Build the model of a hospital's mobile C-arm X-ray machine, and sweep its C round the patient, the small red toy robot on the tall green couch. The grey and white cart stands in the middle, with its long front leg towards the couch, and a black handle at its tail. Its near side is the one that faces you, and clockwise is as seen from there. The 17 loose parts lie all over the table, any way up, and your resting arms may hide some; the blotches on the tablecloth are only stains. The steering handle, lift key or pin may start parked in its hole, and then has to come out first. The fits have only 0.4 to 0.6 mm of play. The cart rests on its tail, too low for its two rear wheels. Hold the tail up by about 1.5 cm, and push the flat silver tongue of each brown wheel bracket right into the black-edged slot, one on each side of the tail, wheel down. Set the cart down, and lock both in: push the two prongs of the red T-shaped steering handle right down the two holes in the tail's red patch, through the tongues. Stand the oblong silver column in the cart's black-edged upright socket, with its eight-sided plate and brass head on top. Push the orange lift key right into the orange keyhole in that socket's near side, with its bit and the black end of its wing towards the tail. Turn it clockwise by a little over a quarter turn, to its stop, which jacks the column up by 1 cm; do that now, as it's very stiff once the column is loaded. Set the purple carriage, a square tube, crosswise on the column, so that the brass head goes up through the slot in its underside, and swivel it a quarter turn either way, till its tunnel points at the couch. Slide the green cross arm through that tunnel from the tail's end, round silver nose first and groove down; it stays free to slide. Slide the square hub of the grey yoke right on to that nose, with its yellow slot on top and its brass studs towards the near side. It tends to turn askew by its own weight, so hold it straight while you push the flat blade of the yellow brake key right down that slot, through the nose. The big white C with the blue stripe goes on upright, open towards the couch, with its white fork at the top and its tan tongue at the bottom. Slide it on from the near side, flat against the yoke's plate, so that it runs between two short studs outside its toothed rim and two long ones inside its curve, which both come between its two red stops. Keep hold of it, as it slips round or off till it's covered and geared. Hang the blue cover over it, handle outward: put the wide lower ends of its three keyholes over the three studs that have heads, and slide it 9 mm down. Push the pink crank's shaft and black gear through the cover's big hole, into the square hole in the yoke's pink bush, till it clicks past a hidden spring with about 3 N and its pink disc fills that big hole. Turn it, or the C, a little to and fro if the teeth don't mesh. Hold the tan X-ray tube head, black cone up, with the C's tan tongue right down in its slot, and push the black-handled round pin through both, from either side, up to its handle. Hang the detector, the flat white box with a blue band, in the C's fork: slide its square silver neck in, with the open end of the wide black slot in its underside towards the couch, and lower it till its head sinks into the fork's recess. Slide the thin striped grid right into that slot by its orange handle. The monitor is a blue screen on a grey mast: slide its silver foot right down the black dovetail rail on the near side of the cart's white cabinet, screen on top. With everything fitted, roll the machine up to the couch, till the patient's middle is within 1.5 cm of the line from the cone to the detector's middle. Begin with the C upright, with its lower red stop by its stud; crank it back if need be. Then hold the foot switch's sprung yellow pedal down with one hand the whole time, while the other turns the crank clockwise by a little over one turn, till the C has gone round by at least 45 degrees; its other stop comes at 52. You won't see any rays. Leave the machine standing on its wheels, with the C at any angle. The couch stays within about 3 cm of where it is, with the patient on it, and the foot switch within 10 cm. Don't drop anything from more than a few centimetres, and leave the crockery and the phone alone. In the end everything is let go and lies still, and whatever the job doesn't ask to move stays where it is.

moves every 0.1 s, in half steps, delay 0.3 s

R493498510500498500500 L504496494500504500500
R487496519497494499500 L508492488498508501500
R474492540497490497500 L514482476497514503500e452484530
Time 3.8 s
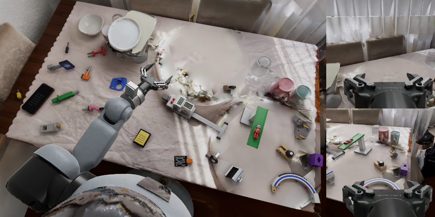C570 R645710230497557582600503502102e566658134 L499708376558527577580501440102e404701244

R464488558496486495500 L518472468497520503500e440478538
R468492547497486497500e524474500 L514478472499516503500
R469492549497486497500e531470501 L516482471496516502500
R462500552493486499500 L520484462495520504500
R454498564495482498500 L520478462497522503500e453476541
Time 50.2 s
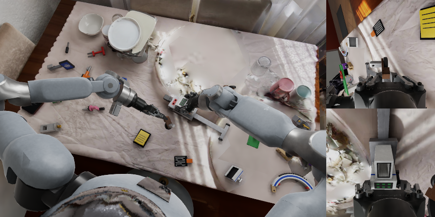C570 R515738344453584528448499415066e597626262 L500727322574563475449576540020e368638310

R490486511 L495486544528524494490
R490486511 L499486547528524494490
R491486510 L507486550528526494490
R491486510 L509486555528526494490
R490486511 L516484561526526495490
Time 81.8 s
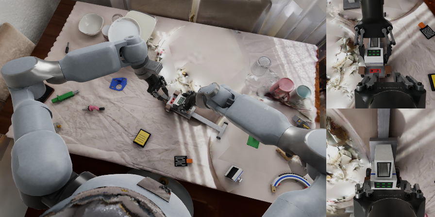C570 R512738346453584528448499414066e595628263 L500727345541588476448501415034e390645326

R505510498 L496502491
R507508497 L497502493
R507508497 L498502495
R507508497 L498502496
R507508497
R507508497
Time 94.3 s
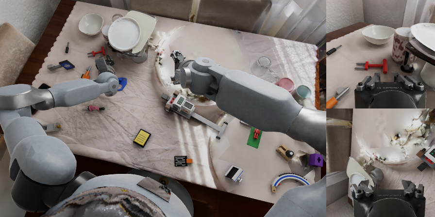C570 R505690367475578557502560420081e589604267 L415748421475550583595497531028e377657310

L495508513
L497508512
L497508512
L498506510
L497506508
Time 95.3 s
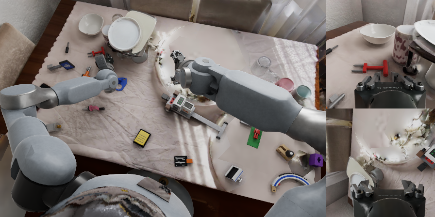C570 R505690367475578557503560420081e589604267 L414751426475550583595498530028e379660311

L500498500500500500483
L500500500500500500488
L500500500500500500488
L500498500500500500488
hold
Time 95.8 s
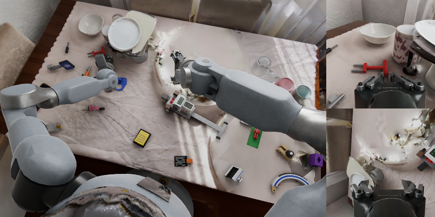C570 R505690367475578557503560420081e589604267 L414751427475551582595497530013e379659311

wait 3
L501496497
L502492495
L505480482
L510472469
L519464450
L527460438
L530452430498506490490
L533450426497510484490
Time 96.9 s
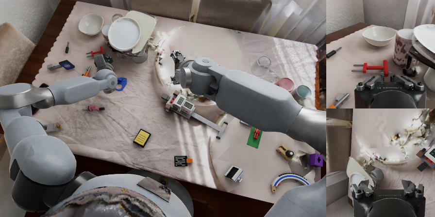C570 R505690367475578557503560420081e589604267 L414745421474551582595498531013e375654309

L540448427496514476490
L557452426494516468490
L559462436495514469490
L565478445495512474490
L562486453494512476490
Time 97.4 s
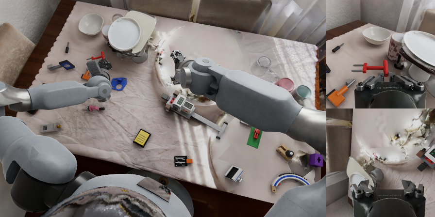C570 R505690367475578557503560420081e589604267 L422733404489556582595482525013e365640305

L560488458495510478490
L562488462497510477490
L569494458496512476490
L537496475498506486490
L537496475498506486490
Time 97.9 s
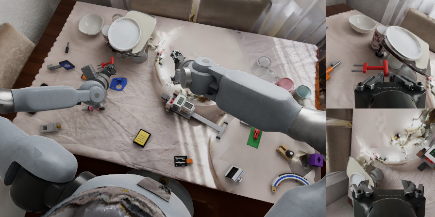C570 R505690367475578557503560420081e589604267 L438728392510560580591462517013e361630302

L553496467496510480490
L563496463495510478490
L563494463497510477490e497508493
L566492462498512475490
L558496463497512477490
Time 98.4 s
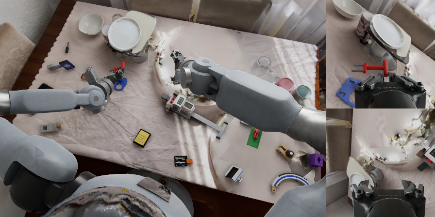C570 R505690367475578557503560420081e589604267 L451727385526559576584448512013e360629301

L555494467497512477490
L561492464497512473490
L552494468497510477490
L549492467497510479490
L555488467498512475490
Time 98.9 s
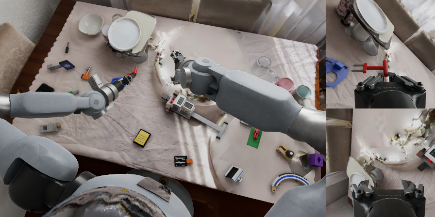C570 R505690367475578557503560420081e589604267 L467724376547552571571430504013e360631301

L546494471497512479490
L540490471499510478490
L548482465499512474490
L540490467497510479490
L534484469497508479490e498526486
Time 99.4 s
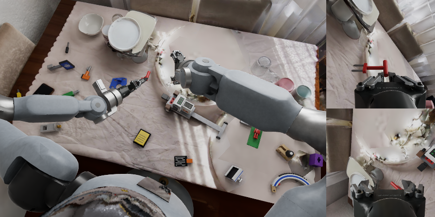C570 R505690367475578557503560420081e589604267 L479720369562543566557418499013e360634300

L543476463496510476490e497530484
L537478466497508477490
L535478467497506477490
L542478457495508474490
L537482464497508477490
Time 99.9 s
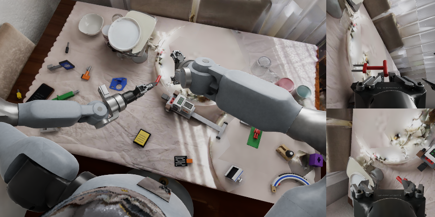C570 R505690367475578557503560420081e589604267 L491714360577527558536407496013e360641298

L534496467495508478490
L534502469494508476490
L530506474496506480490
L521514484498504486490
L517518488499504487490
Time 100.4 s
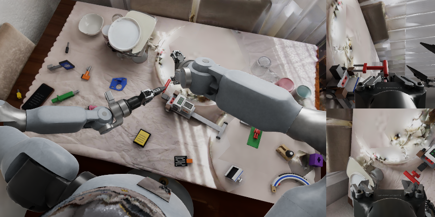C570 R505690367475578557503560420081e589604267 L502709350585511551513401499013e362650295

L514520492498504490490
L509516496499502492490
L505514498
L504516498499502498490
L504516498
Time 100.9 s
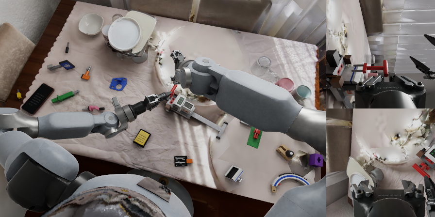C570 R505690367475578557503560420081e589604267 L507712347588502548502400500013e366660293

L500514500
L499512498
L499510498
L501506497
hold
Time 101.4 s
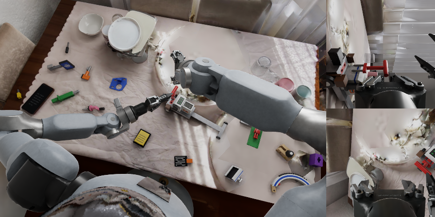C570 R505690367475578557503560420081e589604267 L507714347588501547501400500013e367663292

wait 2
L499502498
L497504499
L498504501
L497506499
L497508499
L497512499
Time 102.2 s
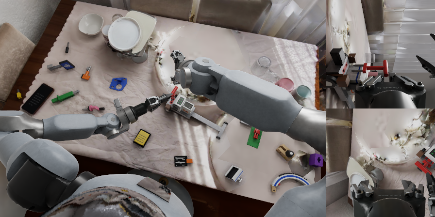C570 R505690367475578557503560420081e589604267 L507716347588501547501400500013e368663292

L500514500
L500514500
L500510500
L500508500
L499504498
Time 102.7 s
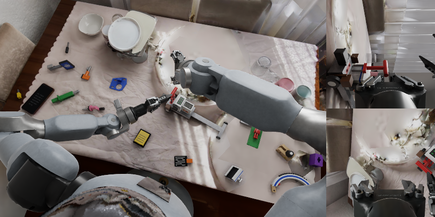C570 R505690367475578557503560420081e589604267 L507718347588501547501400500013e368664292

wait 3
L500504500
L500506500
L500508500
L498508501
L498510501
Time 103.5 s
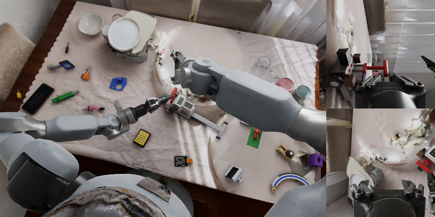C570 R505690367475578557503560420081e589604267 L507719347588501547501400500013e369665291

L500512500
L500514500
L500514500
L500516500499500498490
L500516500
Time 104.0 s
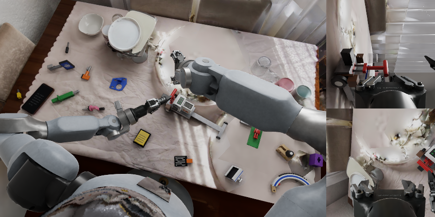C570 R505690367475578557503560420081e589604267 L507722347588501547501400500013e369667291

L500512500
L500510500
L500514500
L500514500
L500514500
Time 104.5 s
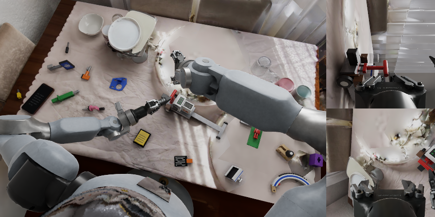C570 R505690367475578557503560420081e589604267 L506725347588500547500400500013e371669290

L500514500
L500512500
L500508500
L500506500
L500504500
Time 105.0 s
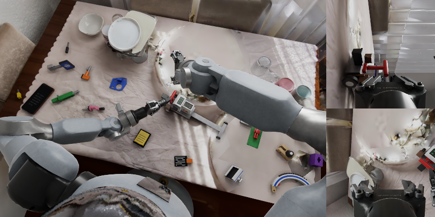C570 R505690367475578557503560420081e589604267 L506728347588500547500400500013e372671290

L500504500
L500504500
L500504500
L500504500
L500504500
L500504500
L498504501
L495504502
L492504506
L486504508
L483504512
L480504513
L480504513
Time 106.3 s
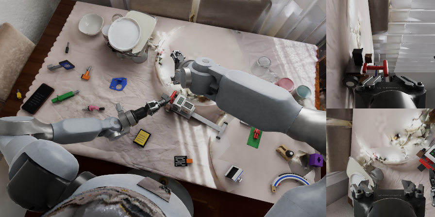C570 R505690367475578557503560420081e589604267 L506728347589500546500400500013e372671290

L480504513
L482504513
L480504513
L480504513
L480504513
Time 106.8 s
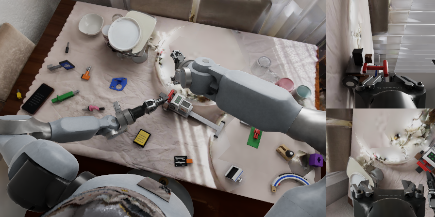C570 R505690367475578557503560420081e589604267 L503728349589500546500400501013e371669290

L480504513
L480504513
L480504513
L481504515
L481504515
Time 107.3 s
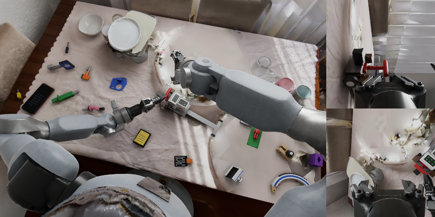C570 R505690367475578557503560420081e589604267 L500728351589500546499400501013e370667291

L481504515
L479504516
L477504517
L479504516
L479506516e495498494
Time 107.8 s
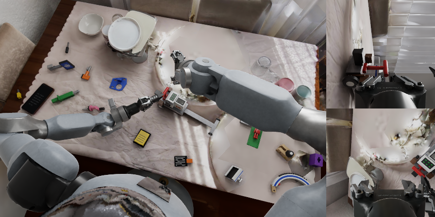C570 R505690367475578557503560420081e589604267 L497728352589500546499400501013e369666291

L479504516
L479504516
L480506513
L479506516
L479504516
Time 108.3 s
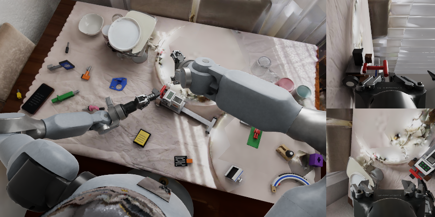C570 R505690367475578557503560420081e589604267 L494728354589500546499400501013e368665291

L477504517
L479506516
L479506516
L479504516
L477504517
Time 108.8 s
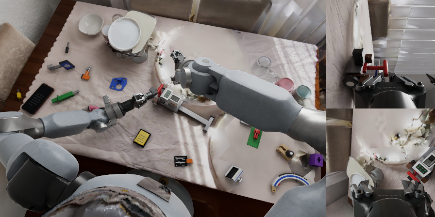C570 R505690367475578557503560420081e589604267 L491728356589500546499400501013e367664291

L477506517
L479506516
L479506516
L477506517
L477506517
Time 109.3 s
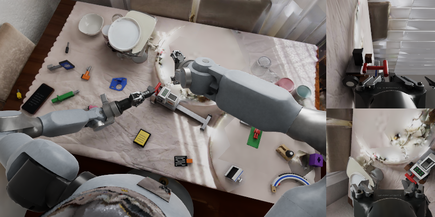C570 R505690367475578557503560420081e589604267 L488728358589499546499400501013e367663291

L477506517
L477506517
L479506516
L480506513
L482506513
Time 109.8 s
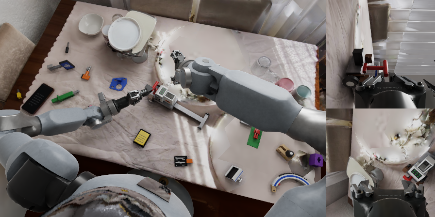C570 R505690367475578557503560420081e589604267 L484728360589499546499400501013e366662292

L485506511
L491506509
L491506509
L490506507
L490506507
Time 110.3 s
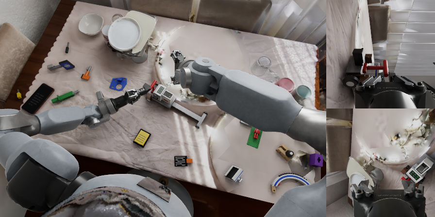C570 R505690367475578557503560420081e589604267 L483728361589499546499400500013e366661292

L492506508
L492506508
L490506507
L492506506499496503514
L492506508499496503511
L494504505501498502509
L496498502
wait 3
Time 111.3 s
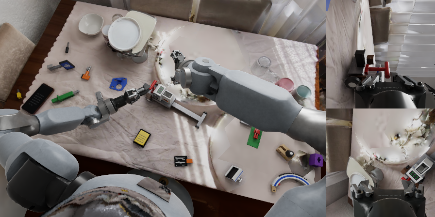C570 R505689367475578557503560420081e589604267 L482729362588501547500400501022e366661292

L496498500
L492500497
L481500491
L469500485
L463494477503498501500
L462488469507498501500
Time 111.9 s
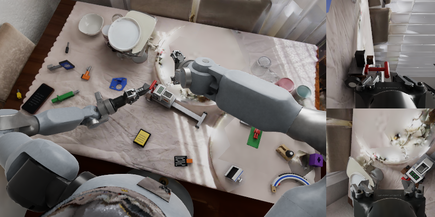C570 R505689367475578557503560420081e589604267 L480729361588500547500400500023e365659291

L477476462516496502500
L491470460521492504500
L507460451528492505500
L512456449533492505500
L508462444534496507500
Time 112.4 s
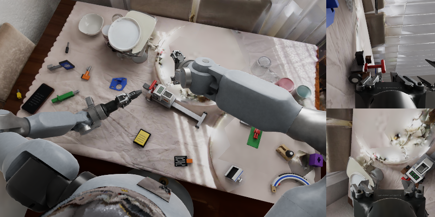C570 R505689367475578557503560420081e589604267 L472725354586497551503401489023e361654290

L503468437535498509500
L490478434534502511500e488492479
L483486429532508512500e487488480
L470492437532510512500
L464496439530512513500
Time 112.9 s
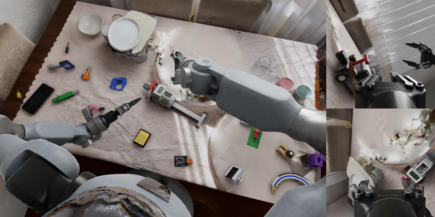C570 R505689367475578557503560420081e589604267 L472717339585487551512410458023e359651287

L473504464517508510500
L468506464516510511500
L459502453522514514500e486470489
L465508465516512512500e486478482
L462504473516510511500
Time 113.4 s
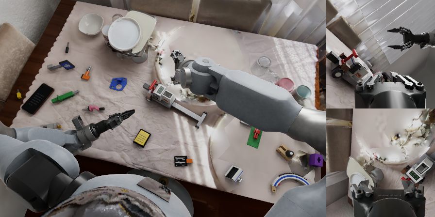C570 R505689367475578557503560420081e589604267 L465715326591485540515424437023e356645285

L450504466522516514500
L458508469515514513500
L455506474515512513500e489472485
L446504467518516516500e479470459
L452506480515510513500
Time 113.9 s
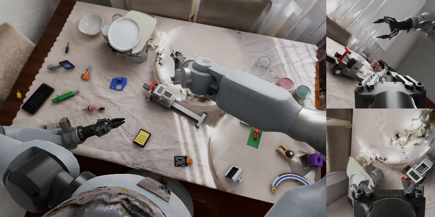C570 R505689367475578557503560420081e589604267 L454717316596491526514437424023e353638285

L450504485515510513500
L440506474517516519500
L446506482514512516500
L446504487514510516500e489472465
L437504482515514519500e487466460
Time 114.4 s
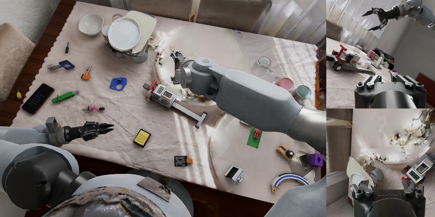C570 R505689367475578557503560420081e589604267 L441718309599502511511451413023e350630279

L440504489513510518500
L443502490512510517500
L434504485513512520500e488480439
L439504490511510519500e488490424
L438502499511506519500
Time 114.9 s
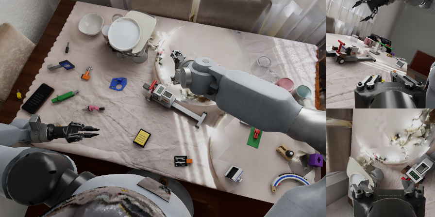C570 R505689367475578557503560420081e589604267 L427719304599516502507463407023e348622271

L435502496512510523500
L437502495510508522500e498494437
L438500499508508523509e499506428
L434500503511506524509
L442498506509506520507
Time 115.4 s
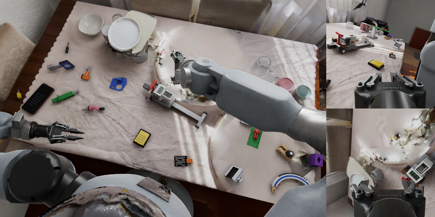C570 R505689367475578557503560420081e589604267 L410720301593535494504473404023e347617258

L439500501505506522520e504506450
L433502502506506528518e506514440
L445498509508502523512
L449498509507504521500
L437502506506504528500e507504466
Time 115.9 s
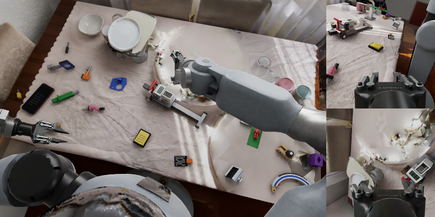C570 R505689367475578557503560420081e589604267 L392722300582556491503480402046e347617245

L448500506503502523500e507514462
L453498512505502522500
L441506515504502529500
L455502511503500523500
L458508514503500523500e503514481
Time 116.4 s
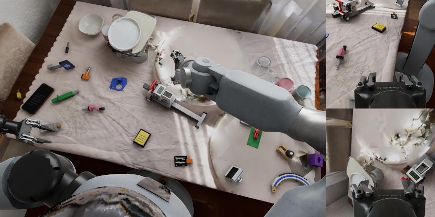C570 R505689367475578557503560420081e589604267 L379722301569571491503484401048e348617237

L445518520504500529500e503522481
L462512523504500520500
L472522530507498515500
L468536536507498516500
L469538534507498516500e499534503
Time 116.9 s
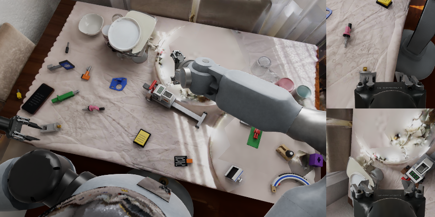C570 R505689367475578557503560420081e589604267 L363725305549587493506489401048e349618234

L481534530507498510500e500540500
L494528527508496503500
L495524522
L495520518503498501500
L496518515503500503500
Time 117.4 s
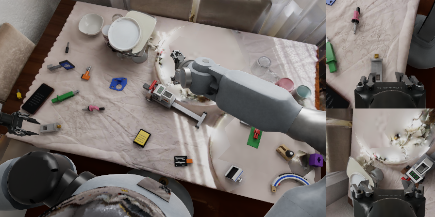C570 R505689367475578557503560420081e589604267 L357734313539592500509496400048e349622236

L496514511
L501508506
L501508508502500499500e502514499
L501510508504500498500e501516497
L500512511
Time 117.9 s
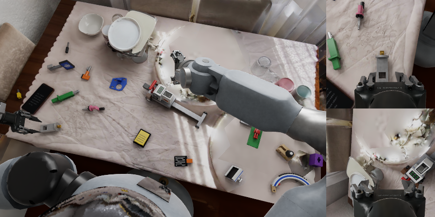C570 R505689367475578557503560420081e589604267 L356737316538593502509498400048e348625238

L500512509
L501506506
hold
hold
hold
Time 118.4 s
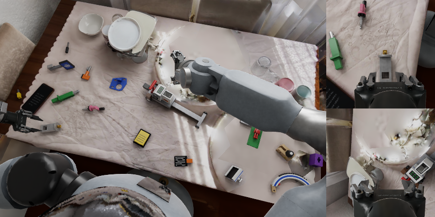C570 R505689367475578557503560420081e589604267 L356740318538592503509499400048e348627239

hold
L503506501
L505512502
L504510500
L504510500
L504512500
L506514499
L506514499
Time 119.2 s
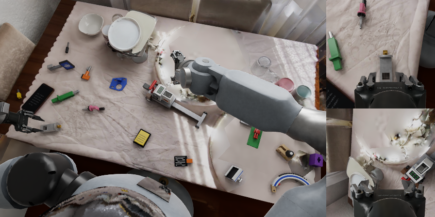C570 R505689367475578557503560420081e589604267 L357742318538592503509500400048e348628239

L506514499
L504510500
L504510500499498498500
L504512500
L504514500
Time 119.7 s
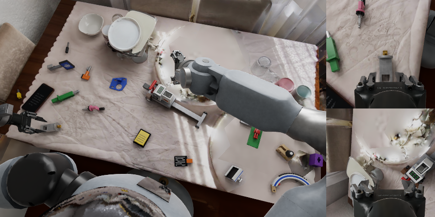C570 R505689367475578557503560420081e589604267 L358745318539592503509500400048e348629240

L505514502
L504510500
L504510500
L505512502
L507514501
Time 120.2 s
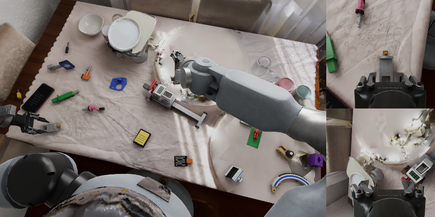C570 R505689367475578557503560420081e589604267 L359748318539592503510499400048e348630241

L504512500
L504510498
L503510501
L503506501
hold
